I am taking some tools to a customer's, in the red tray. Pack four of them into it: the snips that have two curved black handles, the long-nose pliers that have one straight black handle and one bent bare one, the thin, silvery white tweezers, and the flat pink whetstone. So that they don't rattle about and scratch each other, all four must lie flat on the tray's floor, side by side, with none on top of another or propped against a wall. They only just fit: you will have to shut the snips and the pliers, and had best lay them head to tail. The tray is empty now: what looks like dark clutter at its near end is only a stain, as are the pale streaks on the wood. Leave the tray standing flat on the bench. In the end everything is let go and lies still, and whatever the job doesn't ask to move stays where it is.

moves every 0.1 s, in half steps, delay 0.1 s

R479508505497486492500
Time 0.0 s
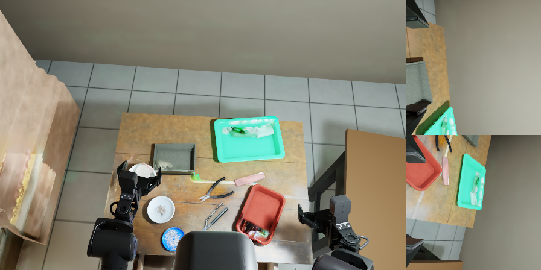C565 R592783328482557580598501522108e579778214 L455788361518529594598500481107e438781225

R459514509492472483500
R448520510490466481500
R448522510490466481500
R448522510490466481500e581474526
R448520512491466479500e580472536
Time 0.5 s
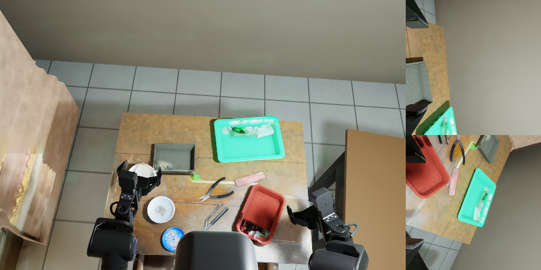C565 R581787331471566570587489547108e593774217 L455788361518529594598500481107e438781225

R450520512489466478500
R450520512490466481500
R452518512491466479500
R450518512491466479500
R450516514491466479500
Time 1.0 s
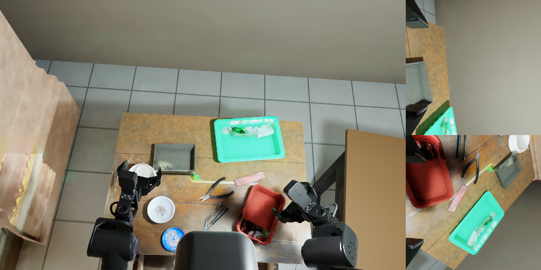C565 R568792333466577554566480572108e610766231 L455788361518529594598500481107e438781225

R450518512491466479500
R452516514493466479500
R452516514493466479500
R452516514493466479500
R452516514493466479500
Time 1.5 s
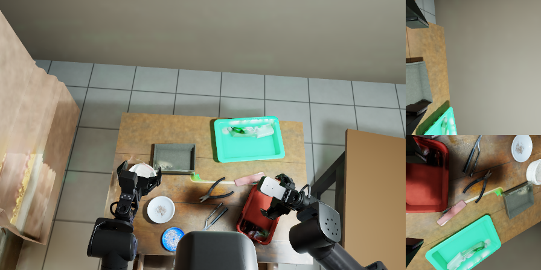C565 R556797336467587536538477590108e617758251 L455788361518529594598500481107e438781225

R454516516493466479500
R454514516493466479500
R452514516493466479500
R450514516492466481500
R450516516492466481500
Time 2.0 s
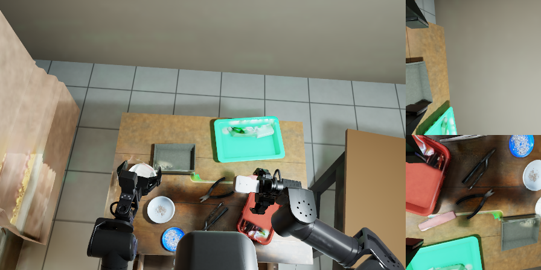C565 R544801338474595520506481598108e614752271 L455788361518529594598500481107e438781225

R451516518493468479500
R452516516493468479500
R452514516493466479500
R472508511496480487500
R476506511497484490500
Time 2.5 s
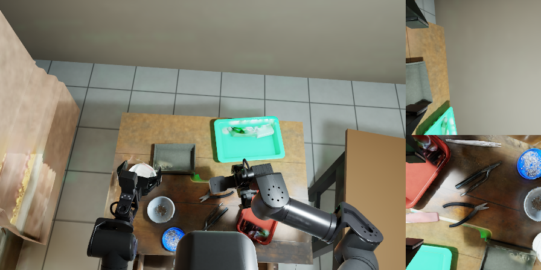C565 R533805341486599508478489597108e604749286 L455788361518529594598500481107e438781225

R473510509496480487500
R469510510496478487500
R483506508497488492500
R487504506497492494500
R485506504497490494500
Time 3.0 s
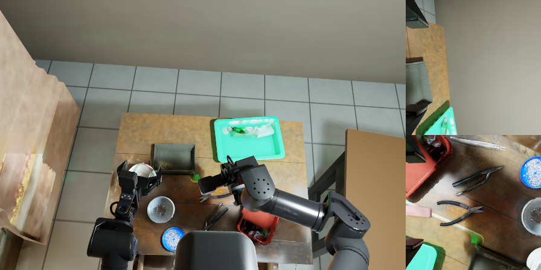C565 R528807343494600503465495593108e598746292 L455788361518529594598500481107e438781225

R485506504499490494500
R487504504499492496500e488482519
R489504505499492496500e489480521
R491500507499492494500
R490502503499492496500
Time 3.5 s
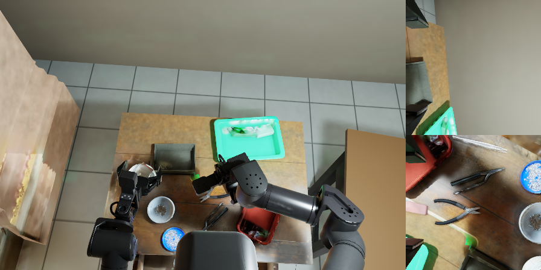C565 R525808344498600501457498590108e594744296 L455788361518529594598500481107e438781225

R490504503499492496500
R494504501
hold
Re501490506
Re501490506
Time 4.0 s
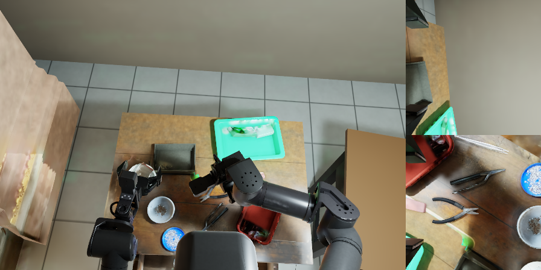C565 R523808344500600500454500589108e592743297 L455788361518529594598500481107e438781225

hold
hold
hold
hold
R499528510500500500478
R496556520500498500478
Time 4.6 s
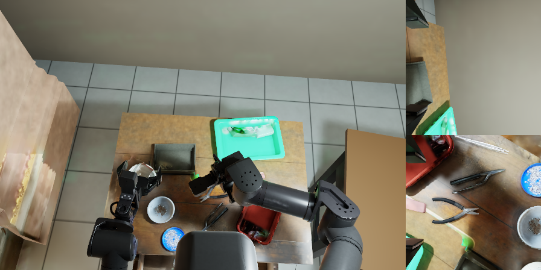C565 R523810345500600501454499589104e592743298 L455788361518529594598500481107e438781225

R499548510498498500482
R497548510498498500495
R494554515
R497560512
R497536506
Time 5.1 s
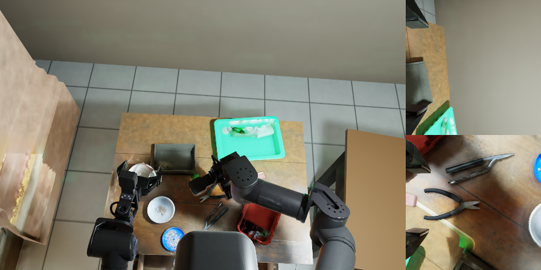C565 R522823349500600501453499588086e587746298 L455788361518529594598500481107e438781225

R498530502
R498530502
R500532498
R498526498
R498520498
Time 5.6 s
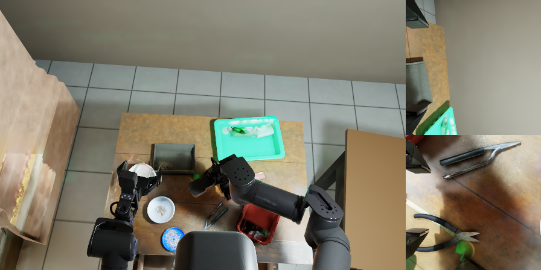C565 R522830350500600500453500588086e585749297 L455788361518529594598500481107e438781225

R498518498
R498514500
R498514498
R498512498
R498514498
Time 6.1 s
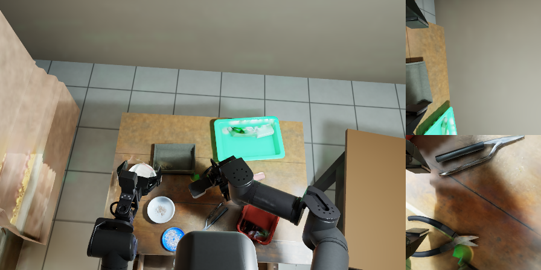C565 R522833350500600500453500588086e583750297 L455788361518529594598500481107e438781225

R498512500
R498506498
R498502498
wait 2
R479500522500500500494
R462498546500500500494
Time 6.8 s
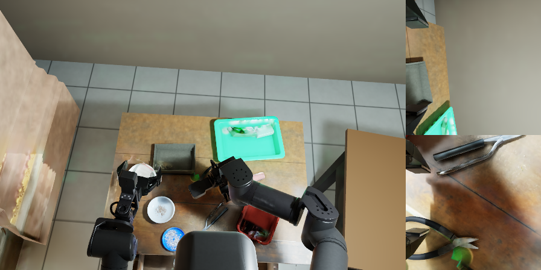C565 R521835351500600500453500588085e580750297 L455788361518529594598500481107e438781225

R466494544500500500495
R468492548
R461494556
R466492544502502500500
R489504521
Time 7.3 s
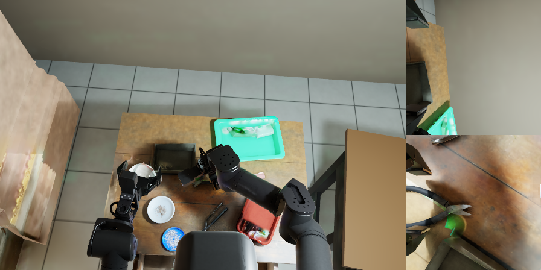C565 R511834362500600500453500588080e566748301 L455788361518529594598500481107e438781225

R501520506
R502522500
R500518498
R500512498
R500506498
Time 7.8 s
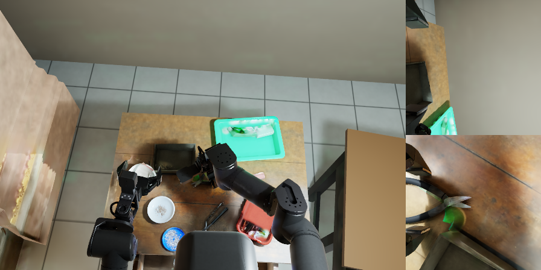C565 R511837363500600500454500589080e562748301 L455788361518529594598500481107e438781225

R500498500500500500486
R500492500500500500486
R500490500500500500476
R502490502500500500483
R502492502500500500460
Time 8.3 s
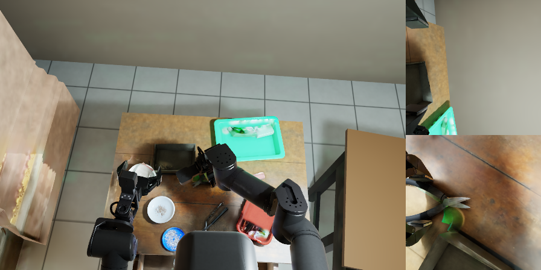C565 R511836363500600500453500588055e562748301 L455788361518529594598500481107e438781225

R504494502500502500460
R504498500500502500460
R502500500500500500462
R500484498500500500462
R501468494500500500462
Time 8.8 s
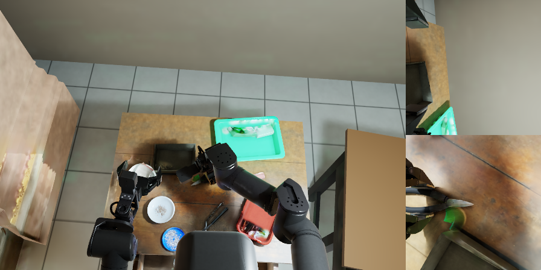C565 R511835362500600499454501589039e565747301 L455788361518529594598500481107e438781225

R506444487
R511430479
R505452489
R500480500
R500496502
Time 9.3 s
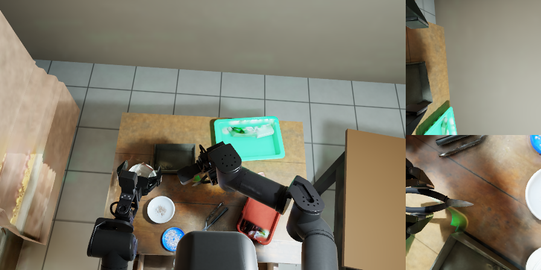C565 R512825359500600500454500589039e574746301 L455788361518529594598500481107e438781225

R502498502
R502498502
R502498502
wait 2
R522490485500508514490
R545482465501516526490
R544488469500514520490
R535488464497512522490
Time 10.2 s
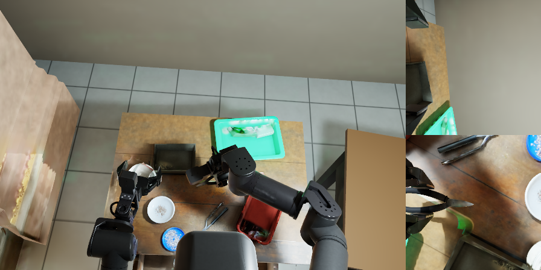C565 R519822355489599501461495592039e586748297 L455788361518529594598500481107e438781225

R537482458499516528490
R540490471498514520490
R536488466498514520490
R539480461499518526490
R538488470498514518490
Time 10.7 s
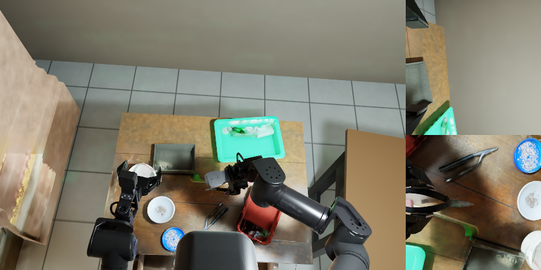C565 R528817347468595503476489596039e603750285 L455788361518529594598500481107e438781225

R536488468498516520490
R539482459497520528490
R538492470496516518490
R532490470498516516490
R535480462497522524490
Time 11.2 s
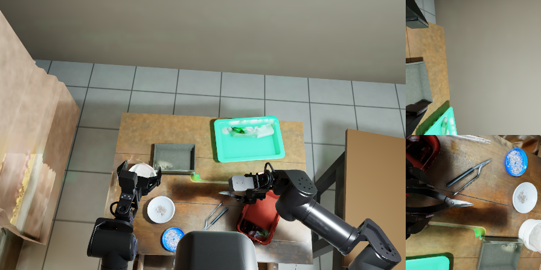C565 R536813340453588507492488599039e617749269 L455788361518529594598500481107e438781225

R552482456495528526490
R548484458493530525490e545486411
R541486459493530523490e538484418
R537488460493532523490
R533490464492532519490
